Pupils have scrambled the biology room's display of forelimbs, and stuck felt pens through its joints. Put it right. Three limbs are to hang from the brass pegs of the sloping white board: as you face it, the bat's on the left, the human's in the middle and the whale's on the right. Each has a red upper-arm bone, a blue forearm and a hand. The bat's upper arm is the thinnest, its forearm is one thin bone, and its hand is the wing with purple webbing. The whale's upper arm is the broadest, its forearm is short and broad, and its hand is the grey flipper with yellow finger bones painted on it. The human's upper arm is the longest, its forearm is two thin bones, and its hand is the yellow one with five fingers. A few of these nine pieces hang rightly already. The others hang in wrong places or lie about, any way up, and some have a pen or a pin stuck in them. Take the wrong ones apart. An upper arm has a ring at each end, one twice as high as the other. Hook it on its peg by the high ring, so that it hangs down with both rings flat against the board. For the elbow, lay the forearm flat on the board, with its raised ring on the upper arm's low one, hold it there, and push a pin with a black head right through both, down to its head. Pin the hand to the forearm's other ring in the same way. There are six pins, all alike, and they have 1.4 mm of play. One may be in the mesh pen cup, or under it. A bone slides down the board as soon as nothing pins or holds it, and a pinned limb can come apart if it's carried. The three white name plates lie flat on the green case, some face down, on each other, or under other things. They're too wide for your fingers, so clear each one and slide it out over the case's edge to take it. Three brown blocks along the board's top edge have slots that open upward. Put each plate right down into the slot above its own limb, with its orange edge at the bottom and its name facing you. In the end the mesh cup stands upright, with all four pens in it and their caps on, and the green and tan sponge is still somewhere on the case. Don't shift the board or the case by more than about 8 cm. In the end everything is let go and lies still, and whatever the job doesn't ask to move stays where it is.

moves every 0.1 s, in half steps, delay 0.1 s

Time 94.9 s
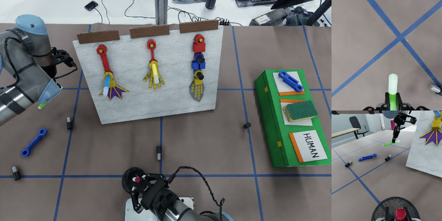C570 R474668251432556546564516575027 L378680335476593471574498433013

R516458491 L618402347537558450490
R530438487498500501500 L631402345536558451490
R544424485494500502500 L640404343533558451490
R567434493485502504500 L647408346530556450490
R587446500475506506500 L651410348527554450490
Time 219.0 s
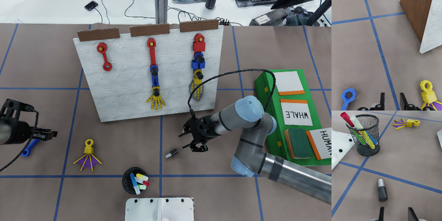C570 R520687286443580480466499594044 L388675291521596519594485470029

R515506484493470508500 L310542429494544532500
R507502492496484505500 L341536441492538526500
R502500496498492501500 L371528451494530522500
L412520466495520514500
L444512479497512510500
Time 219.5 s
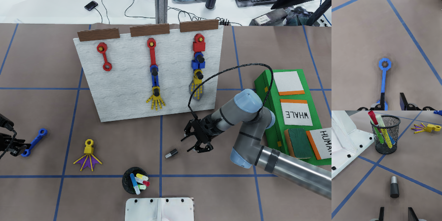C570 R522688283444577468451500587044 L363680282510599513587498450029

L469508488498506504500
L482504493
L492502496
L495502496
L496502498
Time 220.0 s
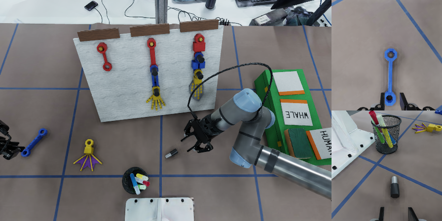C570 R522688283445577468450500587044 L358681280508599512585500447029

hold
hold
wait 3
R479508488500502500500 L510510513500502500500
R461516477500504503500 L518520524500504500500
R446526468 L526538538500506500500
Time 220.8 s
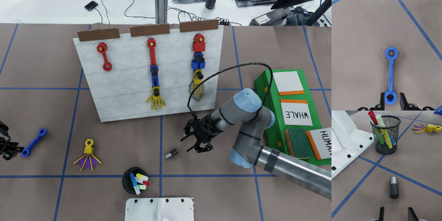C570 R522688283445577469451500587044 L357682280508599512584500446029

R438536464 L532550546500508500500
R442542466 L528556541500506500500
R447546469500502500500 L523558535
R463536477499502498462 L519556526
R476526485499502498462 L515554516
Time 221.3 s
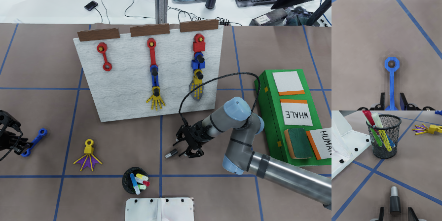C570 R513692278443576469452500588044 L361689285508599511583500444029

R486516491499500498462 L511540512500502500471
R494510495 L508526507500502500471
R496506495500500500474 L505514504500502500471
R498504497500500500485 L504508502
R500504497500500500485 L504504502500500500480
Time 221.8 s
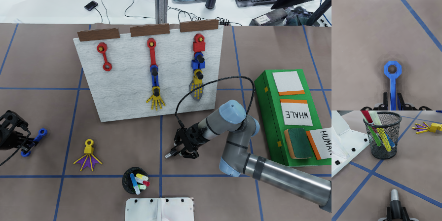C570 R511694277443576470453500588021 L362695287508599511582500443014

R500504497500500500485 L504502502500500500492
L503502500500500500492
L503502500500500500492
hold
hold
hold
hold
R500500500 L500500500
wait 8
R500478500 L500478500
R500458500 L500456500
R500432507499506498490 L512432506503498500492
R501412514496512495490 L520416510507496502492
R499402533490528490490 L546414525515490504492
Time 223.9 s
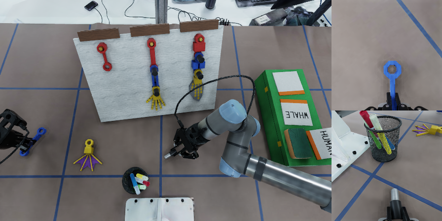C570 R510691277443577470453500588021 L363691287508599511583500444008

R496396548485542486490 L569416536524484505492
R494390569476564481490 L602418554535474504492
R491384589471580477490 L629418566544468502492
R491380602465594473490 L653416578552462499492
R490374610463602473490 L669414586556458495492
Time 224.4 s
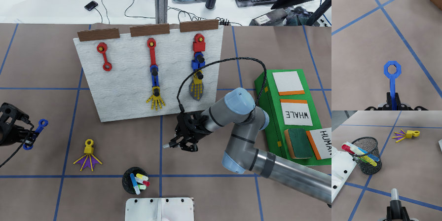C570 R510676284443579476477512597021 L374679293503597525588509453008

R486370615462606476490 L676410589560456490492
R484368616462610479490 L680408591565456487492
R485368618461612481490 L681408592567456483492
R485368618461612484490 L682406591569456479492
R487368617463614487490 L682406591569458476492
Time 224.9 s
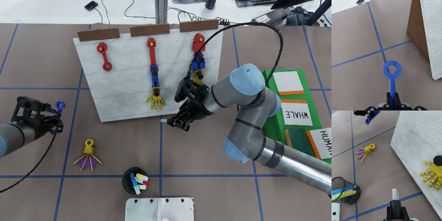C570 R508657301445583491533531589021 L399667307498584554596517478008

R487368617463614490490 L681406590571458475492
R487368617465614493490 L677410588570462473492
R487368617465616496490 L669418586569464476492
R487368617467616499490 L648438585559472479492
R487368614467616502490 L629458583548478484492
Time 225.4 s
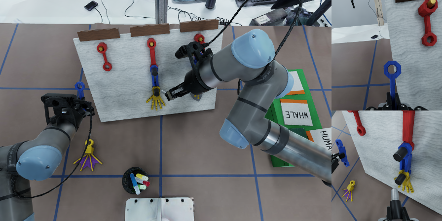C570 R505639319450586506578542547021 L426654321492560580600508504008

R489376606471608504490 L600480575532486489492
R490386597474600505490 L577498570520492493492
R492404580479582506490 L550504550512494496492
R493422568484568505490 L529504536506496498492
R496444545490546503490 L516502521
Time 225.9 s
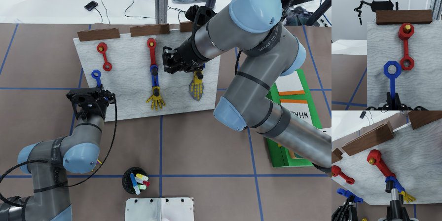C570 R504622334456588519589546494021 L441651332489546588599501512008

R497464530494528502490 L507500512
R499480518497516502490 L502498506
R501488512498508501490
R500492507
R501494504
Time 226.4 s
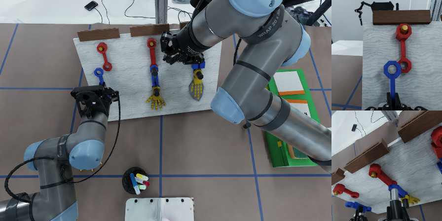C570 R503617338458588522586546478021 L442651334488546588599501513008

R501496504
hold
hold
hold
hold
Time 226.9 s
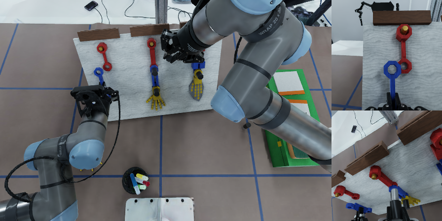C570 R503616339458588523586547477021 L442651334488546588599501513008

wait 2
R478502497 L516500505
R455502493501498502490 L534502512
R414502489 L543504518
R379504485 L545506524
R342504482 L535508527
R317504482 L523510528
R307506482 L513508520
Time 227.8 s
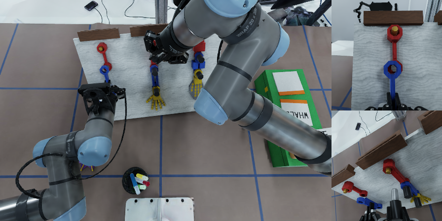C570 R490616338457587523585548479021 L447651336488545588599500513008

R304508481 L506506515
R327520489 L504504509
R349532498 L502504506
R387542509 L501502504
R418550516 L501502502
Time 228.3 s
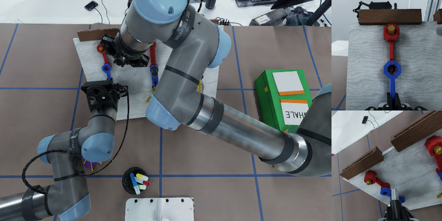C570 R463619336457587523585547479021 L448652338488545588599500513008

R448540514
R470530510
R484518505
R491510502
R494504499
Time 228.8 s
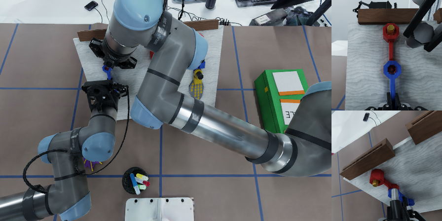C570 R455624338457587523585547479021 L448652339488546588599501513008

R496502498
R498500497
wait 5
R491512492494498499490
R481526482492498499490
R474540472487496500490
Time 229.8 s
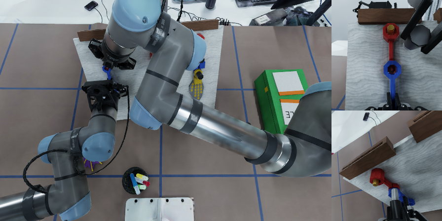C570 R455624338457588522585547478021 L448652339488546588599501513008

R467550465486496501490
R470546470486496501490
R473540477488498501490
R482528486493498500490
R490518493
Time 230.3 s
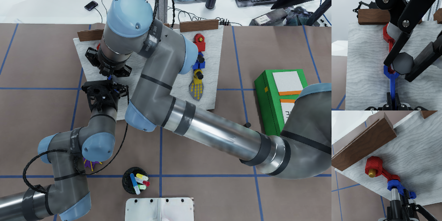C570 R451630334457589516586546477021 L448652339488546588599501513008

R493512498
R497508500
R498508504
R498508507
R499508508
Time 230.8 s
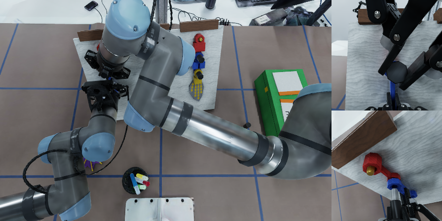C570 R450632333457589515586546477021 L448652339488546588599501513008

R498508511
R500506513
R501506514
R501504514
R502502513
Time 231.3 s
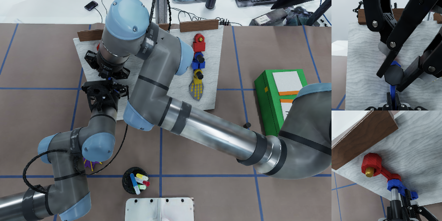C570 R449634334457589514586546477021 L448652339488546588599501513008

R503500510
R506500511
R506500511
R507500510
R507500510
R507500510
R507500510
R507500510
R507500510
R507500510
R507500510
R506498505
R507494500
R506492495
R506490491
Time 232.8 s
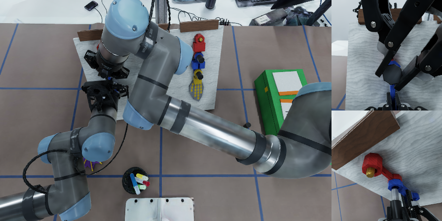C570 R448634334456589514586546477021 L448652339488546588599501513008

R506492491
R505498494
R505500496
R506502498
R506502501
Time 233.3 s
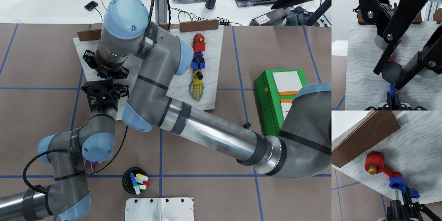C570 R448632333456589514586546477021 L448652339488546588599500513008

R506504501
R506504501
R504502502
R503502500
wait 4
R498496501
R500494503 L498498501
R500494503
R500494503
R499496506
R499498508
R498500511
R497504512
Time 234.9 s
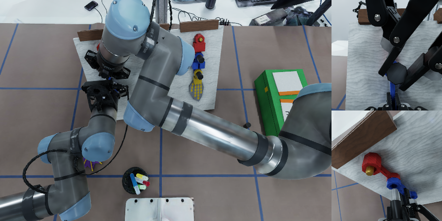C570 R450633333457589515586545476021 L448652339488546588599501513008

R497504512
R495504514
R495504514
R495504514
R497504510
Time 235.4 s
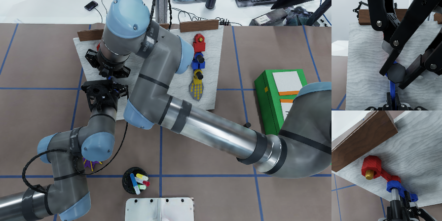C570 R449634335457589515586545477021 L448652339488546588599501513008

R498504507
R499502506
hold
hold
hold
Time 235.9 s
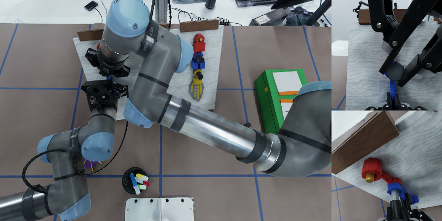C570 R449634336457589515586546477021 L448652339488546588599501513008

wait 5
R498504501
R496508505
R496512511
R496514515
R497516520
R497518520
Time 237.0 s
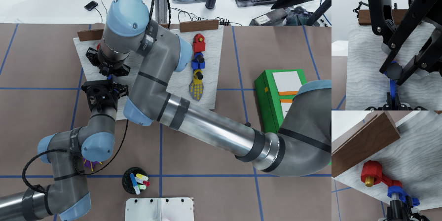C570 R449635338457589515586546477021 L448652339488546588599501513008

R499514516
R498510511
R499506506
R500504503
hold
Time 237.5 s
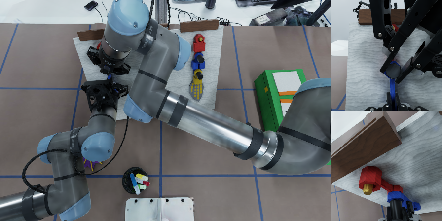C570 R448637340457589514586546477021 L448652339488546588599501513008

hold
hold
R501502502500500500514 L500500500500500500514
R501502502500500500508 L500500500500500500514
R501502502500500500508 L500500500500500500514
R501502502500500500508 L500500500500500500514
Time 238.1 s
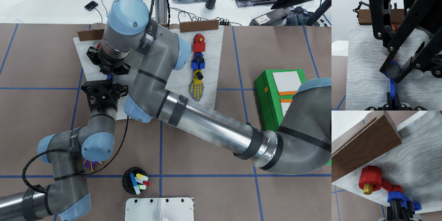C570 R448637340457589514586546477023 L448652339488546588599501513010

L500500500500500500511
hold
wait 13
R512482496 L501492482
R521462492 L505482464
R546448485501498502500 L503478438497502500500
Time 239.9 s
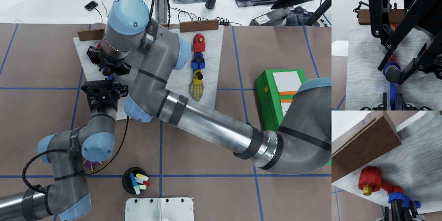C570 R449637340457589514586546477029 L448652338488546588599501513022

R567438480 L499478418493502498500
R600450473502496503500 L486496401484506495500
R625464467504494505500 L473514390474508492500
R656478459504492505500 L457542372458510491509
R678488455504492505500 L442562359448512491509
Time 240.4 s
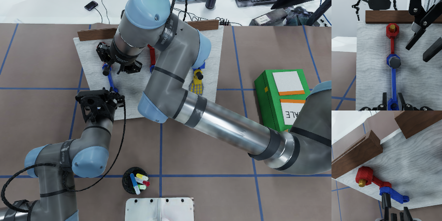C570 R460630337455588514586547478029 L447650326491551586599499511022

R694500453503488500505 L433578346440512493514
R705508450501486494505 L426586336434514492514
R707524451499480486506 L424590330431514494514
R710536451496476478506 L420592325430514497510
R709548452490472470500 L419592324432512498513
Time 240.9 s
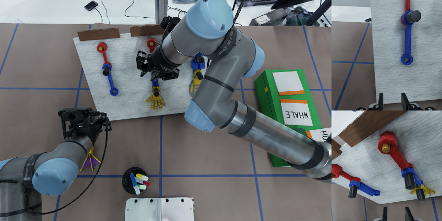C570 R489631330456589512588546485034 L438662303498575566600498505035

R707558453487468465500 L417592325430510500511
R705566455481466462500 L423586336436508501511
R704574456476464461500 L428578346440508503509
R702578457470466460505 L441564374450506503508
R701582458463466460505 L451552397460504503505
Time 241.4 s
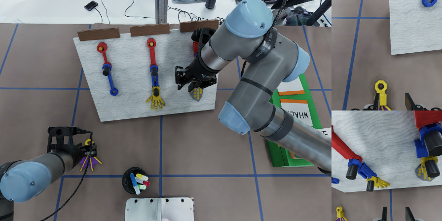C570 R520640323472596499596528497035 L426676278501593537600498501048

R699586459455468463506 L466534431472504503500
R696588459449472465506 L478522457484502502500
R697594460442478469500 L488512477491502502500
R695594460437482472500 L493506488
R695596460431492477500 L495504494
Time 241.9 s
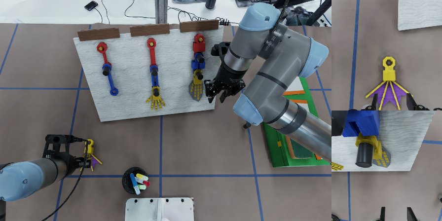C570 R550654317493596474599509509041 L421681268501597523600499499052

R692596460428500481500 L496502498
R679588462429508485500
R665582464432516488500
R636566471442518493505
R608552477454520495505
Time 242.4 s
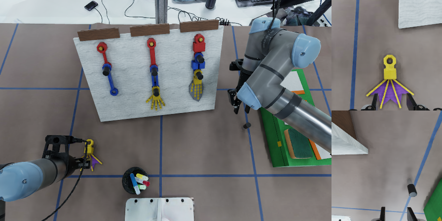C570 R579668312503581441600502507041 L421681267501597523600500499052

R569534486468514497505
R541520492480510497505
R520510497490506500500
R507504500
hold
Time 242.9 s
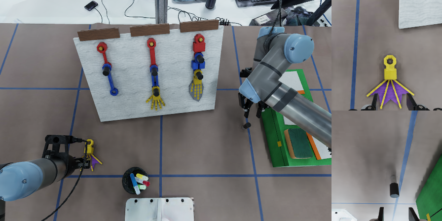C570 R590674309500570428600500500046 L421681268501597523600500499052

hold
hold
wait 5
R499514498500488500500 L501510512
R496528498500478500500 L500520527
R496548491499466498500 L500536540
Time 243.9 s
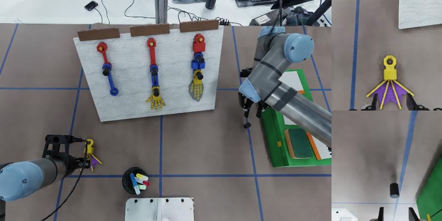C570 R590674310500569428600501500046 L421681268501597523600500499052

R496566481499458498500 L500548550
R497568475499462498500 L500554547
R500564470500470500500 L500554540
R502556466500480500500 L500552530
R505550464500488500500 L499550523
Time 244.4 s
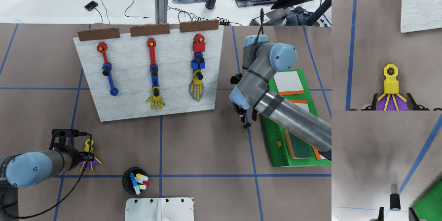C570 R589682307513570429598501518046 L421688274501597523600500499052

R507538470499494498460 L501538514500500500462
R508526477499496498460 L502526509500500500462
R505514486499498498460 L501514504500500500462
R506508491 L500508503
R502506493500498500472 L498504501500500500471
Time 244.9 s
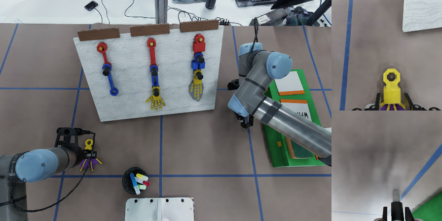C570 R590687304515569430598500522027 L421693277501597523600500499036

R504504495500498500485 L498502501500500500484
R504504495500498500485 L497502500500500500484
R504504495500500500485 L497502500498500501484
R504504495
R504504495
R504504495
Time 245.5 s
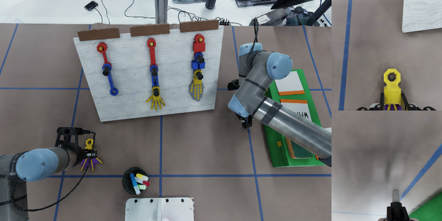C570 R590687304516570430598500522021 L421693277501597523600499499030

R504504495
R504504495 L496502498
R502504496 L496502498
R502504496 L496502498
R502504496 L496502498
R502504496 L496502498
R502504496 L496502498
R502504496 L496502498
R502504496 L496502498
R502504496 L496502498
R502504496 L496502498
R502504496 L496502498
R502504496 L496502498
R502504496 L496502498
R502504496 L496502498
R502504496 L496502498
R502504496 L496502498
R502504496 L496502498
R502504496 L496502498
R502504496 L496502498
R502504496 L496502498
R502504496 L496502498
R502482496 L496480498
R502460496 L496460498
R492438499506498501490 L502438506506500501490
R482420503511496502490 L508420514513498500490
R456418511526492505490 L517420537528496501490
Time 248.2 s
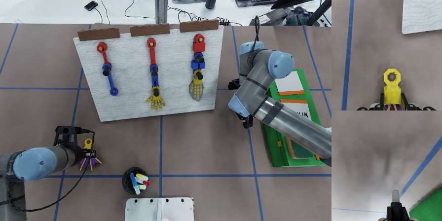C570 R589683303516570430597501522021 L421690277500597523600500499030

R432420516540490507490 L526422555541492502490
R395420526558494511490 L542426583562488503490
R362420533572496516490 L556426608580486503490
R333418537579508523490 L567426627595484504490
R315414540584518530490 L574424637607484503490
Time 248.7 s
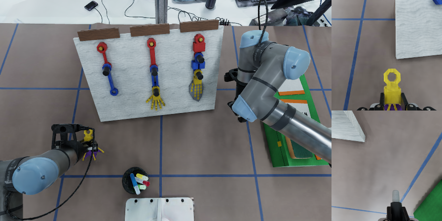C570 R577671307515585449597499526021 L426679287497589546600501504030

R304410541580532538490 L573430635608486504490
R299408542575542544490 L573434632605488507490
R297406541565552551490 L569450620588492507490
R295404540557560557490 L566466608570494508490
R295404540545566564490 L557484590549498506490
